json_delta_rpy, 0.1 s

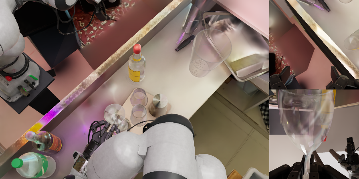R 91 -68 268, 98 18 6, -18 98 -4, 12. L 407 254 303, 29 -14 -95, -70 -71 -11, 86. Camera -26 -257 1213, 25 21 -95, 64 -77 0

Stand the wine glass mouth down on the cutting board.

{"right": {"position": {"x": 2.8, "y": -14.2, "z": -1.5}, "rotation": {"roll": 0.2, "pitch": -0.4, "yaw": -2.2}, "grip": 0.01}}
